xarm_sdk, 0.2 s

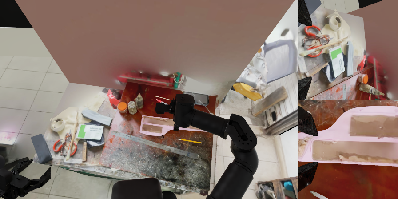R 484 -222 27, 0 0 -100, 99 -15 0, 56. L 274 440 170, 76 -31 -57, -38 -93 0, 95. Camera 79 -38 1092, 48 -3 -88, -6 -100 0
right.set_servo_cartesian([483.9, -221.7, 27.3, 179.8, -0.2, 81.4])
right.set_gripper_position(499)
left.set_servo_cartesian([273.9, 439.6, 170.5, -179.8, -55.0, -22.4])
left.set_gripper_position(850)

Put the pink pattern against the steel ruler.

right.set_servo_cartesian([483.9, -221.8, 27.5, 179.7, -0.1, 81.4])
right.set_gripper_position(398)
